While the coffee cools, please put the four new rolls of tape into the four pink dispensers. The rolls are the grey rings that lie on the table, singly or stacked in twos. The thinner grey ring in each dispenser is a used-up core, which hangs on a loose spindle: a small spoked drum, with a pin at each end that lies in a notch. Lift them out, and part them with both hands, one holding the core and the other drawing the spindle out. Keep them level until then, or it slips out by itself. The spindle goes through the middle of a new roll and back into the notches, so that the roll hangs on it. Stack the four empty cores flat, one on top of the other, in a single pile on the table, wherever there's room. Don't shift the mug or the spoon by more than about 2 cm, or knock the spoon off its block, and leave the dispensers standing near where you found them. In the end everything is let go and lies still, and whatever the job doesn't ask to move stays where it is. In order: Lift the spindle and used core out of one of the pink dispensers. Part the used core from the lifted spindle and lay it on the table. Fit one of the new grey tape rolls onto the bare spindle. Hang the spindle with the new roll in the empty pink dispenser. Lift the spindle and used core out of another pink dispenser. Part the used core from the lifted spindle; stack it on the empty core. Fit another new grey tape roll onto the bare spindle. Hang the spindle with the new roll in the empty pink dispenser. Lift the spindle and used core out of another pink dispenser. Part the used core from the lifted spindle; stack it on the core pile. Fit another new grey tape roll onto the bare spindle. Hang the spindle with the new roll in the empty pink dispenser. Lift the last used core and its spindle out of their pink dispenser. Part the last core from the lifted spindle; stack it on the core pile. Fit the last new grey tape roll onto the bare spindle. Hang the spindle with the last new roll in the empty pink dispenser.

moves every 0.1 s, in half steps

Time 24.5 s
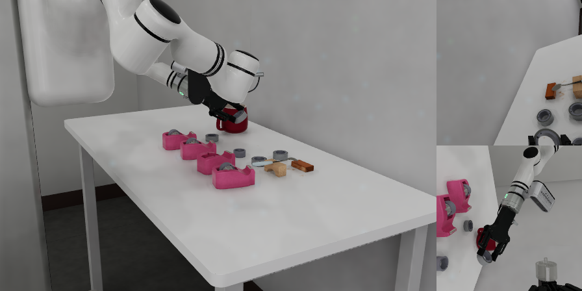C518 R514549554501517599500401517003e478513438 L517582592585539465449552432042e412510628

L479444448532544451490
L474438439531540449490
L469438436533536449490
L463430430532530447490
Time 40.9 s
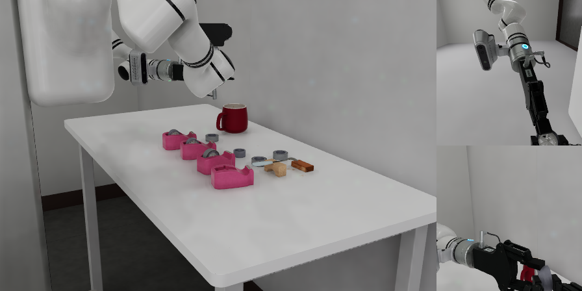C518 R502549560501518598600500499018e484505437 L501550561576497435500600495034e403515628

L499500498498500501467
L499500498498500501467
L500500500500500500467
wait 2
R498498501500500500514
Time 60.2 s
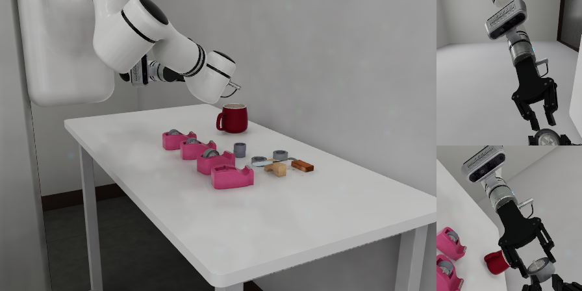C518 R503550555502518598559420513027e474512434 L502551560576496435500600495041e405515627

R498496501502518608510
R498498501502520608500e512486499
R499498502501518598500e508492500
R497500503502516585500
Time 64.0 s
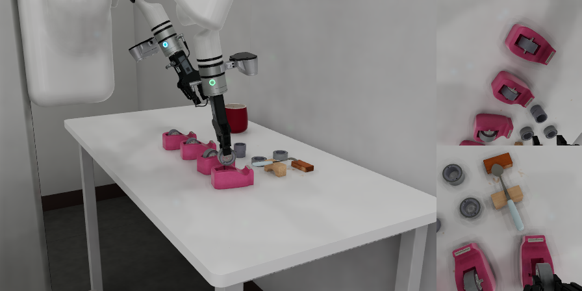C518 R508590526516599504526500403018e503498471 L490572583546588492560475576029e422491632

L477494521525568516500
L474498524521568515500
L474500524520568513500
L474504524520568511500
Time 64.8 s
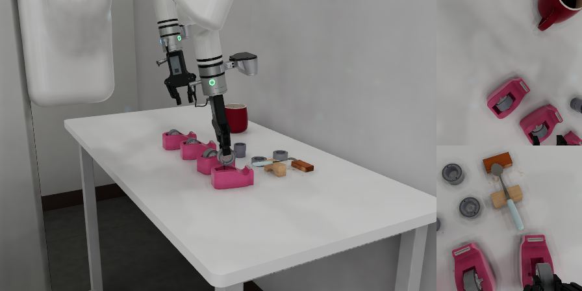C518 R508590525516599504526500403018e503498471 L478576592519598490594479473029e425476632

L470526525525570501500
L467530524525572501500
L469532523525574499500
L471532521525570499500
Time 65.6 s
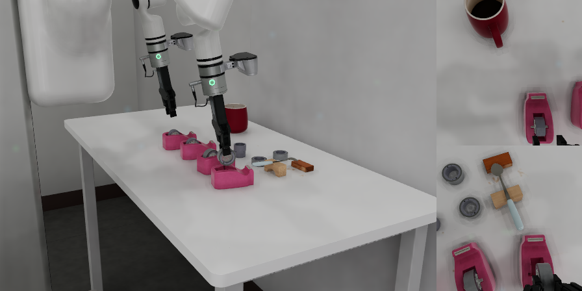C518 R508590525516599504526500403018e503498471 L468586601516599506540499408029e427476631

L499502498502506499500
hold
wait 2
R499506498
R498512499
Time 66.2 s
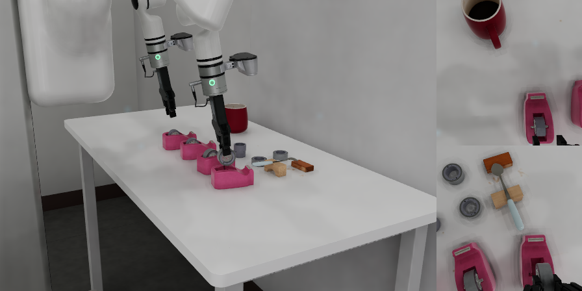C518 R508591526516599504526500403018e503499471 L467586601516598507538500407029e427476631

R498514499
R497514497
R499516498
R499516498
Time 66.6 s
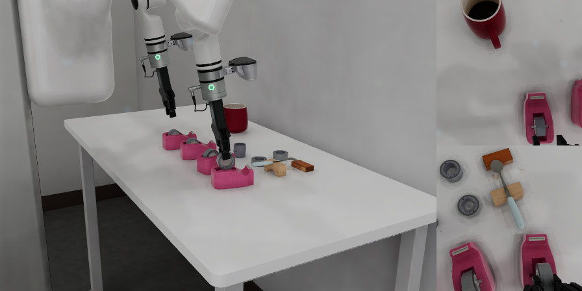C518 R507594526516599504526500403018e502500471 L467586601516598507538500407029e427476631

R499514498
R499516498
R499514498
R499514498
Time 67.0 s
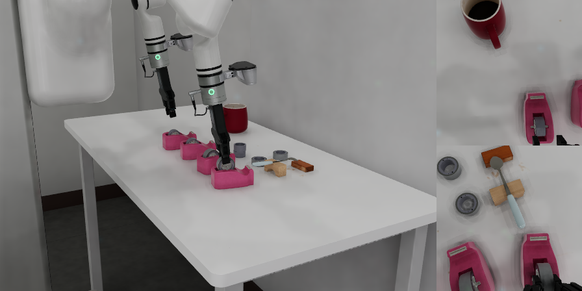C518 R508596526516599504526500403018e501502471 L467586601516598507537500407029e427476631

R499516498
R499512498
R499512498
R499514498
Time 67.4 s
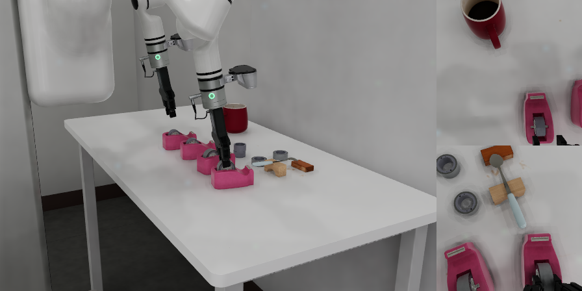C518 R508598526516599504526500403018e501503471 L467586601516598507537500407029e427476631

R498510499
R498504499
hold
hold
R499502498500500500514
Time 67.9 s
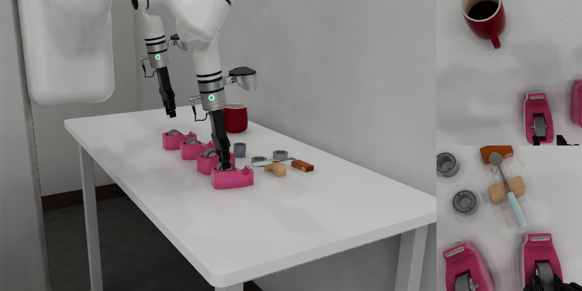C518 R508599526516599504526500403018e501503472 L467586601516598507537500407029e427476631

R499502498500500500511
R496470499501496498508
R492440500503492497500
R504438515512466490500
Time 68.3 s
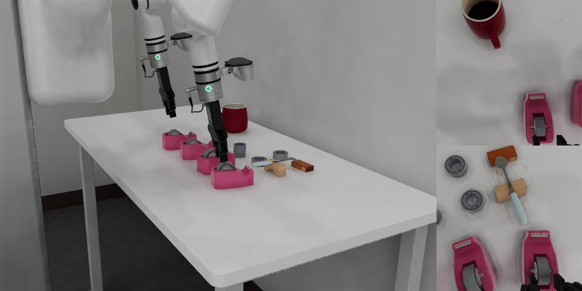C518 R506592526518598508533502406027e502500468 L467586601516598507537500407029e427476631

R514450525518442482500
R516464527522434481500
R517470529522434483500
R520474525522436483519
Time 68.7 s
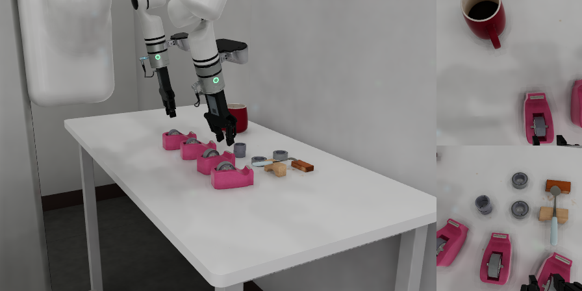C518 R508585533519592533575508435030e502492457 L467586601516598507537500407029e427476631

R520476527523436485519
R519476528524436483512
R519474530525440478500
R513472530523442472500
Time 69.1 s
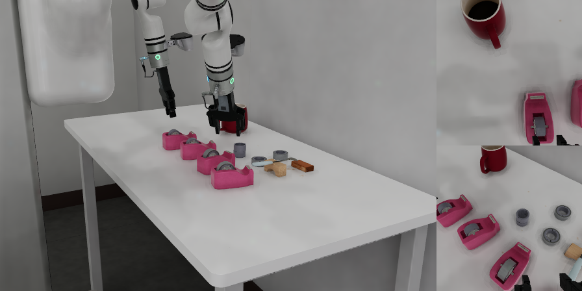C518 R510580540510583555598501480045e500483449 L467586601516598507537500407029e427476631

R512466534526444467500
R505460540528448461500
R503456541531454456500
R487462535532458451500
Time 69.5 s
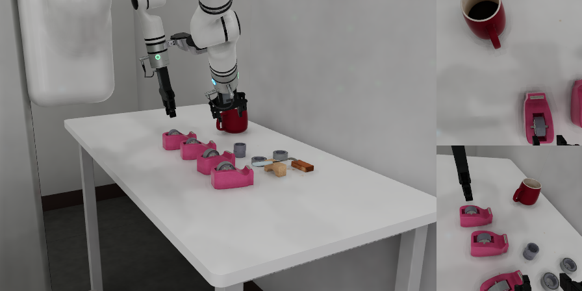C518 R510572548508566575594471516045e499482446 L467586601516598507537500407029e427476631

R484466530532462447500
R475466528534468446500
R473464529536472446500
R471462529537476448500
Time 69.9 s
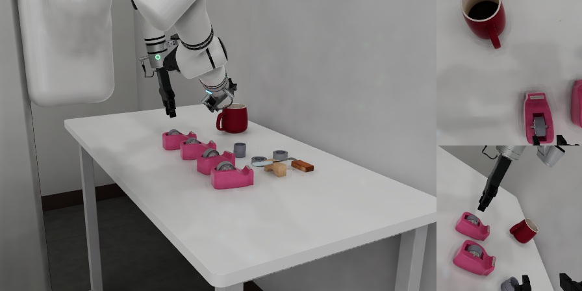C518 R505564554510541591567430524045e488499437 L467586601516598507537500407029e427476631

R471462529538478445500
R469460530538476445500e445582510
R467460530538474445500
R469464528535472448500
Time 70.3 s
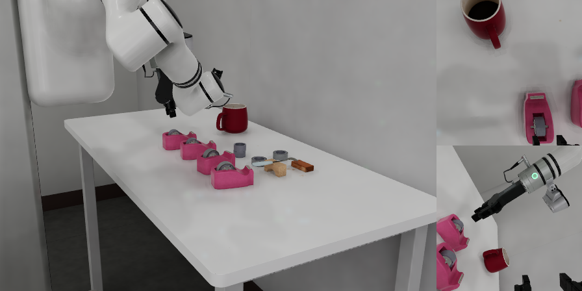C518 R499556560503511599529405510045e478514439 L467586601516598507537500407029e427476631

R472466527532474453500
R481472522523480464500
R484480517516486477500
R492488509509492487500e499514519
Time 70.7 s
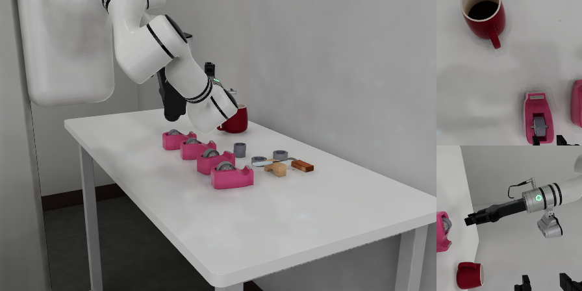C518 R496551563491497600505400497045e479520447 L467586601516598507537500407029e427476631

R497496505
hold
hold
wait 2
L500506500
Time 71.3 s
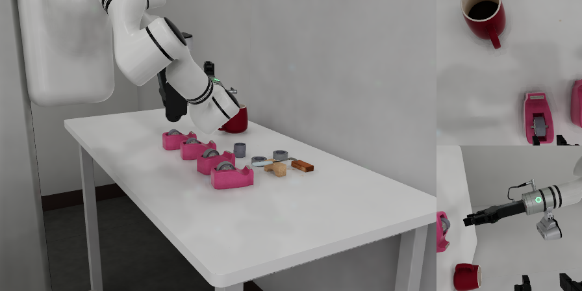C518 R495551564490496599504400497045e479521448 L467586601516598507537500407029e427476631

L501512502
L501512502
L501514502
L501516502
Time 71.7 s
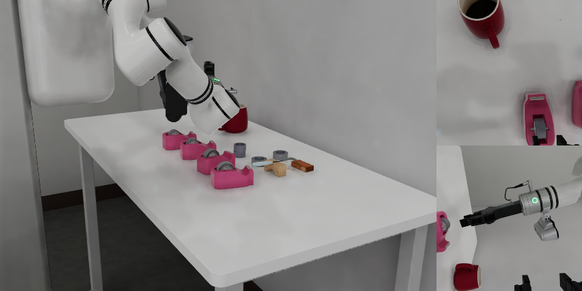C518 R495551564490496599504400497045e479521448 L468589601516598507537500407029e428478630

L501514502
L501512502
L501514502
L499514502
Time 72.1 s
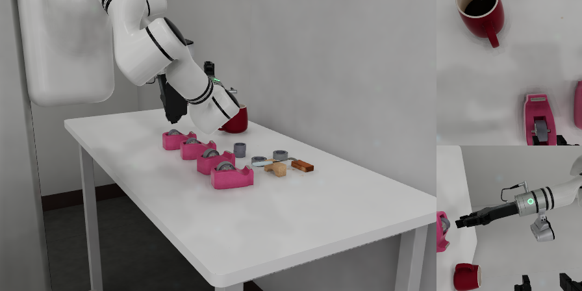C518 R495551564490496599504400497045e479521448 L468591601516598507537500407029e428480630

L501514502
L502514501
L501512502
L501514502
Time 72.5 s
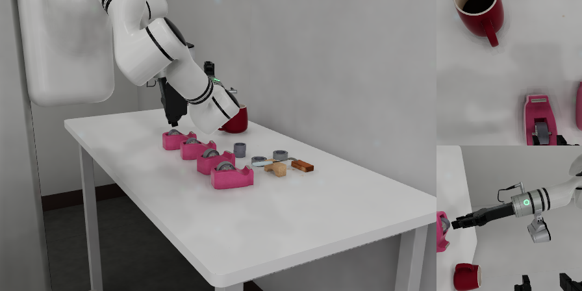C518 R495551564490496599504400497045e479521448 L469593601516598507537500407029e428481629

L501516504500498500500
L501514502
L499514502
L501514502
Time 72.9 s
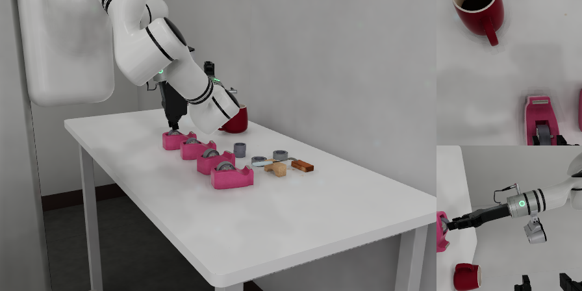C518 R495551564490496599504400497045e479521448 L469596601517598507538500407029e429483629

L501512502
L501512502
L499514502
L499514502
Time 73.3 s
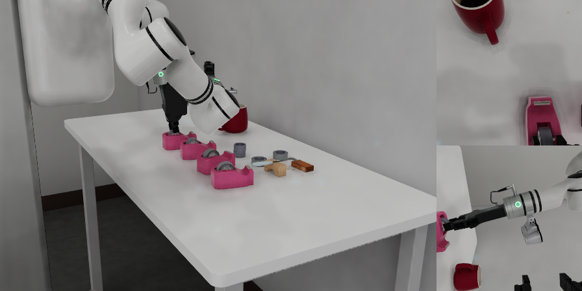C518 R495551564490496599504400497045e479521448 L469598601517598507538500407029e429485629

L500510500
L499508502
L499508502
L499506502
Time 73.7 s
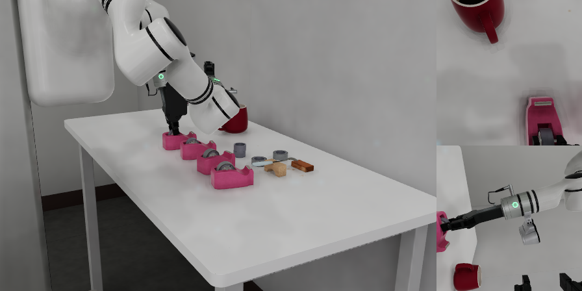C518 R495551564490496599504400497045e479521448 L469600601517598507538500407029e429486628

hold
L500500500
hold
L500498500
L498496501
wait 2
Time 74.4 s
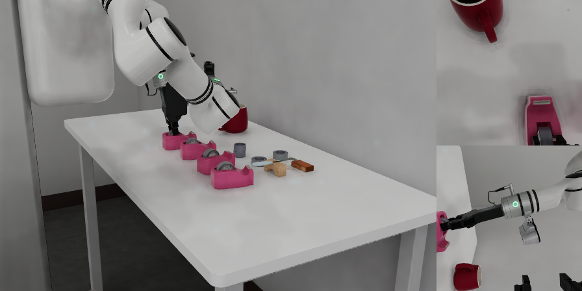C518 R495551564490496599504400497045e479521448 L469600601516598506538500407029e429486628

L501500504500500500471
L500500506500498500471
L500500506500498500483
L501500504500500500483
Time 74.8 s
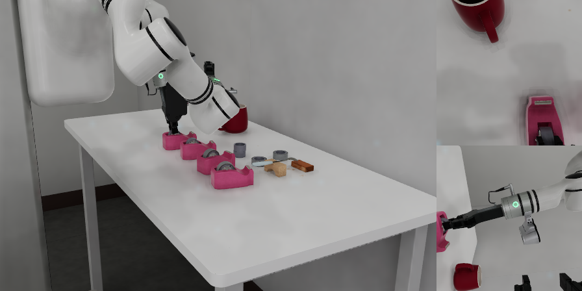C518 R495551564490496599504400497045e479521448 L469600601516598507538500407018e429486629

L501500502500500500483
hold
L501480502
L501460502
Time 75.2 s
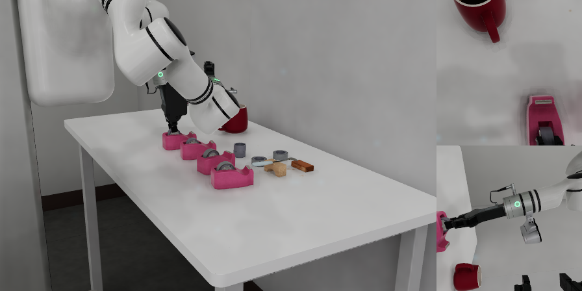C518 R495551564490496599504400497045e479521448 L469597602516599506538500408018e428483629

L504436499496490501490
L506424498492480500490
L512434497482458501490
L513450494472438504490
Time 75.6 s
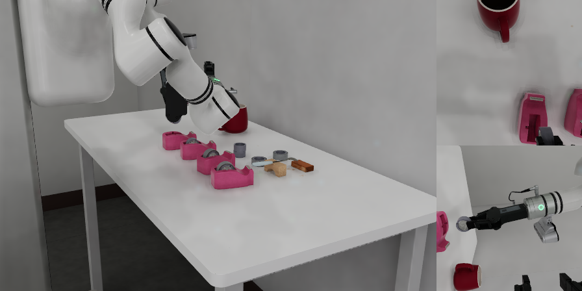C518 R495551564490496599504400497045e479521448 L470585600514599501553493415018e426475631

L515464494468430503490
L512476492468430503490
L510484493466430506490
L512484490466430506490
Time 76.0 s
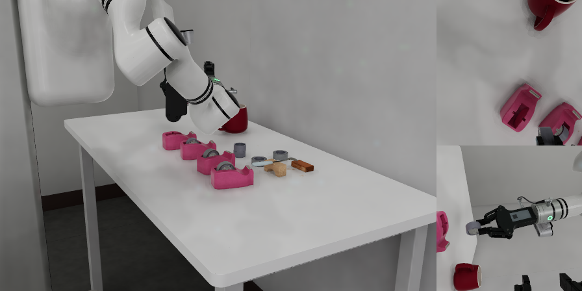C518 R495551564490496599504400497045e479521448 L473579597516597482590479462018e419474635

L510484491467430508490
L510484491467432509490
L512484490465432510490
L511484488464432511490
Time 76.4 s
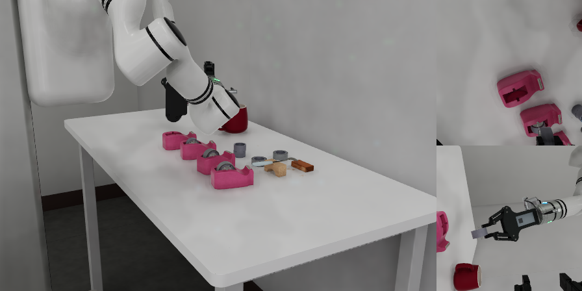C518 R495551564490496599504400497045e479521448 L476575594522592468597483517018e413476637

L509484489464434513490
L509484489465434514490
L509482489461436516490
L509480489459436516490
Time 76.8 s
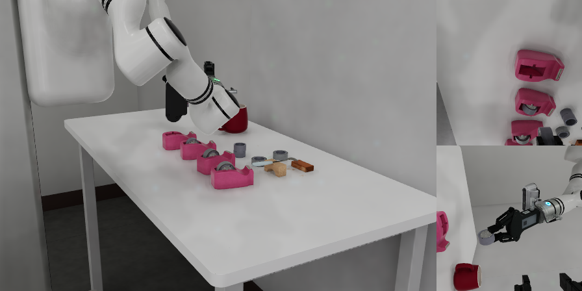C518 R495551564490496599504400497045e479521448 L478571592531584456578504562018e406478639

L510482491460436520490
L509482489458440520490
L511480486456442521490
L509482487457442523490
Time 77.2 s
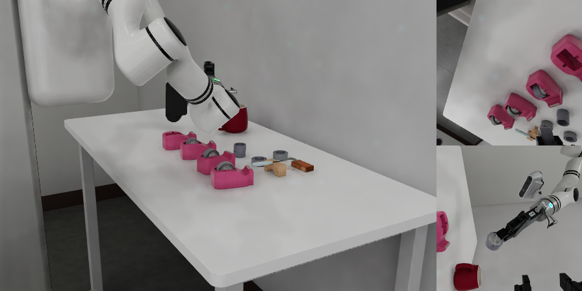C518 R495551564490496599504400497045e479521448 L481567589540575447541537583018e400482640

L511480486455444524490
L511480486453446524490e468528499
L511482486451446527490
L510484485450448527490
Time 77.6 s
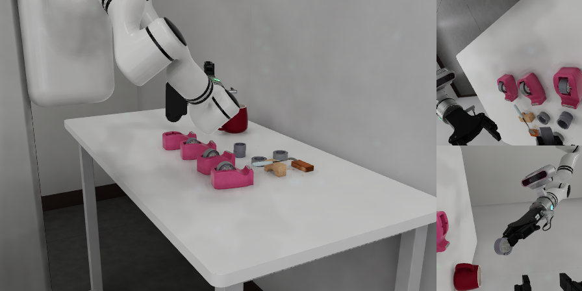C518 R495551564490496599504400497045e479521448 L483563587550564441497569572018e395486640

L512482484448450528490
L514482483448452528490
L514482483446456528490
L512482484444458529490
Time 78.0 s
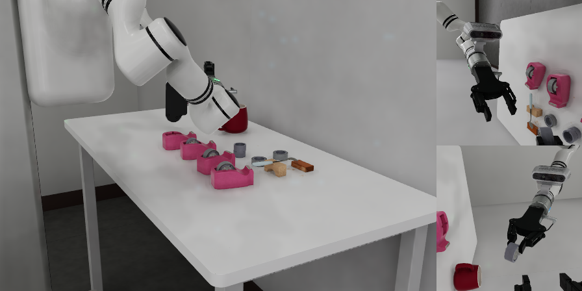C518 R495551564490496599504400497045e479521448 L486559583559551437461586534018e391490639

L513482486442458531490
L513484486442460531490
L512486484442462531490e480538489
L510486483441464532490e480540487
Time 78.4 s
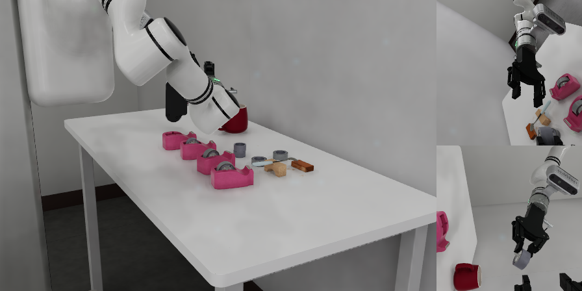C518 R495551564490496599504400497045e479521448 L489555581567539437438577482018e387496638

L510484485440468530490
L510486485436468531490
L511486486436470531490
L511488486436470531490
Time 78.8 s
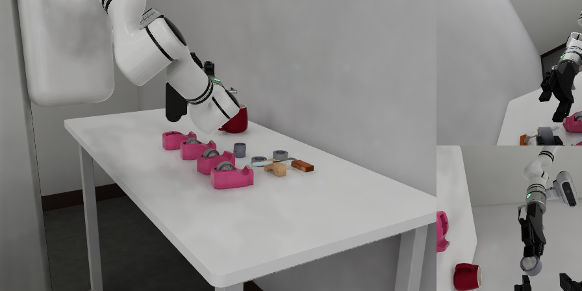C518 R495551564490496599504400497045e479521448 L491551579574527438433542439018e384502635

L513486486439470528490
L510488485441472527490
L505492488454480522490
L504494493469486515490e480524483
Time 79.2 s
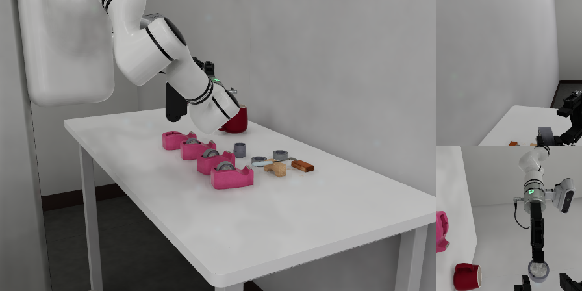C518 R495551564490496599504400497045e479521448 L493549577580519443442504419018e381507633

L503496495485492506490e486518487
L498500494
L499500496
hold
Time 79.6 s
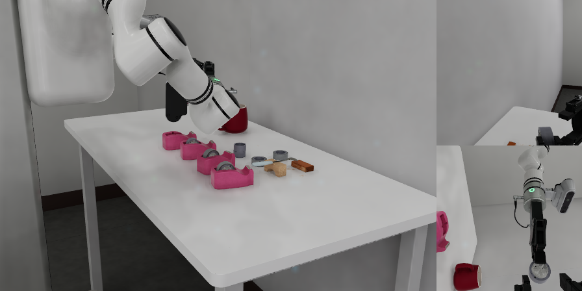C518 R495551564490496599504400497045e479521448 L493549576581518445444501417018e379509631

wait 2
R499496519
R499492540
R496488545
R497492538
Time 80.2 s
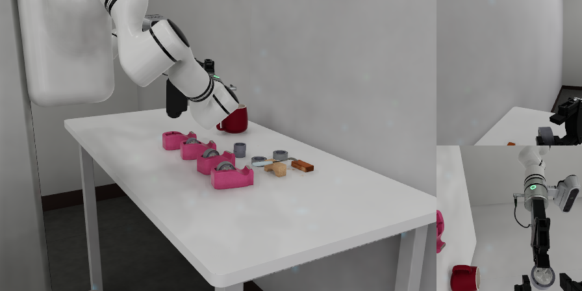C518 R495550570490497599504400497045e480522451 L493549576581517444444501417018e379509631

R498496530
R499496525
R501498516
R501498510
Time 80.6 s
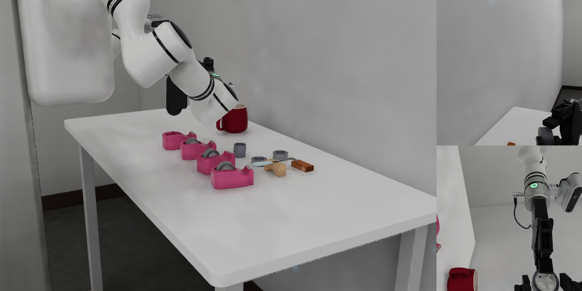C518 R494549574490496599504400497045e481522454 L493549576581517444444500417018e379509631

R501500504500500500460
R502498501500500500460
R502500501500502500467
R501500502500500500467
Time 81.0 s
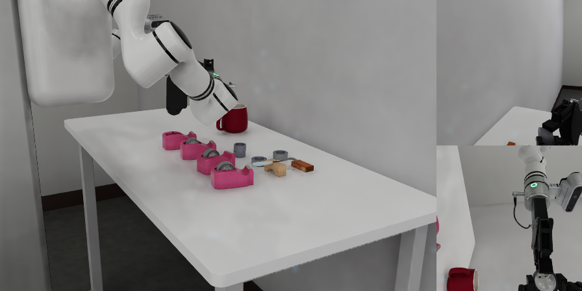C518 R495549575490496599504400497034e481522454 L493549576581518445444500417018e379509631

R501500502500500500467
hold
hold
L500500500500500500514
L500500500500500500511
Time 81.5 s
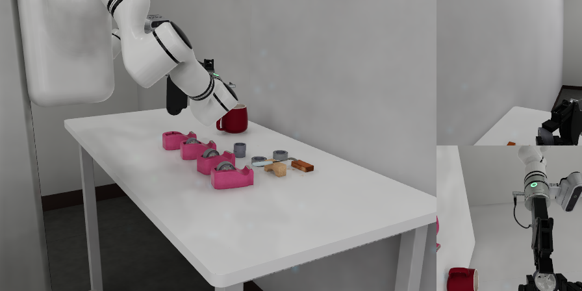C518 R495549575490496599505400497034e481522454 L493549576581518445444500417023e379509631

L489496512516504489508
L479496523531508478500
L489502526561512459489
L503508524584516444489
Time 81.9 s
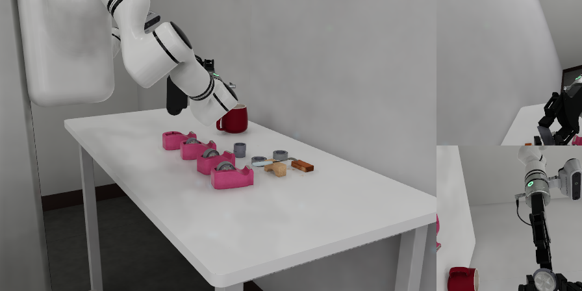C518 R495550575491497599505400497034e481523454 L491548579581517444442532426024e377509631

L509506516588518439493
L510506514588518439500e493542469
L508506514587518441500e497544468
L508508512585518442500
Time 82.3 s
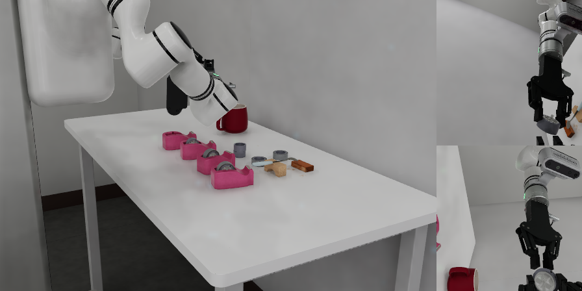C518 R495549575491496599505400497034e481523454 L493549583581517444470594486018e376516625

L515508500559512458500
L521508488535508475500
L528508475518504489500
L535506469
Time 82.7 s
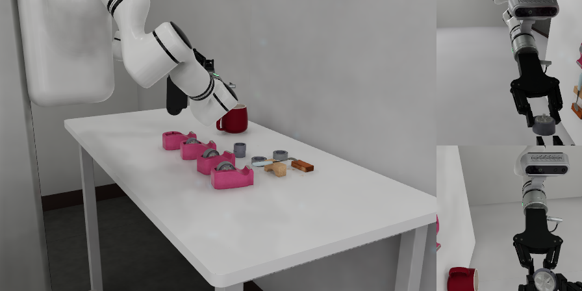C518 R495549575490496599505400497034e481523454 L498551580581518444486598510018e379520622

L523504479
L510498491
hold
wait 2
L501500498
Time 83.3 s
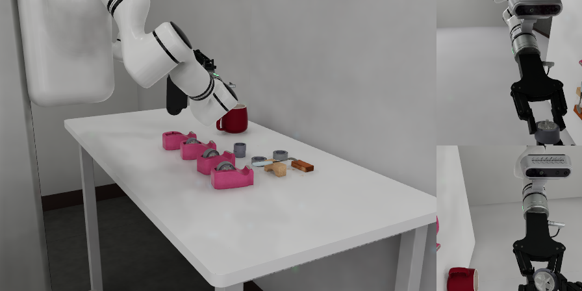C518 R495549575490496599505400497034e481523454 L500551578581517444486598510018e381522622

L502500493
L502500493500500500492
L501500496500500500492
L499500496498502501486
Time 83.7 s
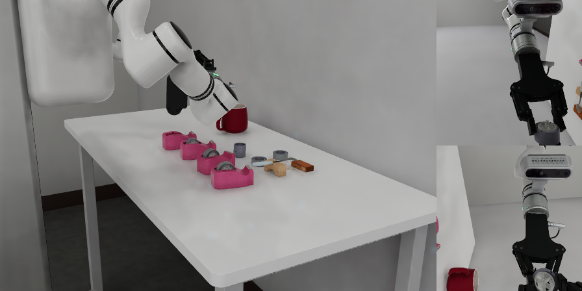C518 R495549575490496599505400497034e481523454 L500551578582518445486598510010e381522622

L499500496498502501490
L499498498
hold
L507498510
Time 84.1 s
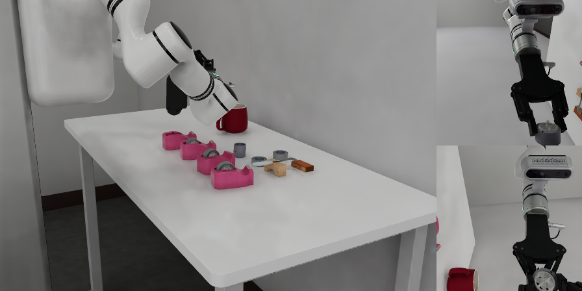C518 R495549575490496599505400497034e481523454 L500551577581517444485598510003e382522622

L514498521
L525498536
L532498547
L522498531
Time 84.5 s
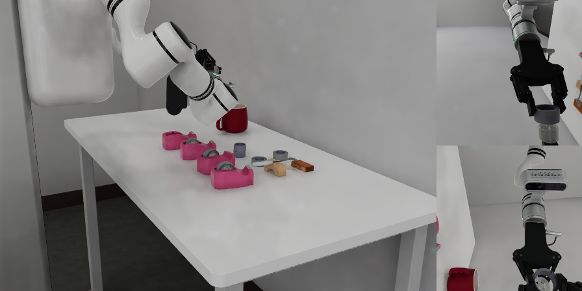C518 R495549575490496599505400497034e481523454 L505551584581518444485598509003e387521624

L507498510
hold
hold
hold
R512518499492506515490 L518500526
